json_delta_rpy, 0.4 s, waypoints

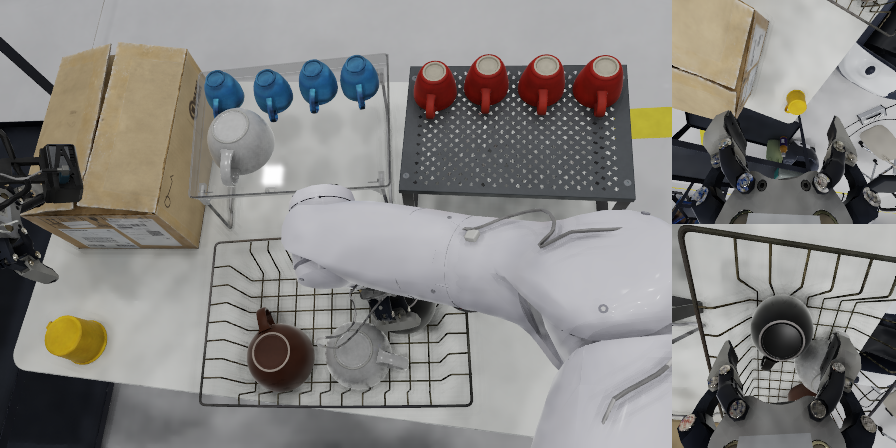R 371 -144 75, 4 -28 -96, -99 -14 0, 105. L 382 307 264, 4 -9 -100, -91 -41 0, 106. Camera 155 -209 887, 36 19 -91, 6 -98 -18

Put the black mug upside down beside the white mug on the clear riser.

{"right": {"position": {"x": -0.8, "y": -1.9, "z": -58.3}, "rotation": {"roll": 1.1, "pitch": 0.1, "yaw": 0.7}, "grip": 1.00}, "left": {"grip": 1.00}}
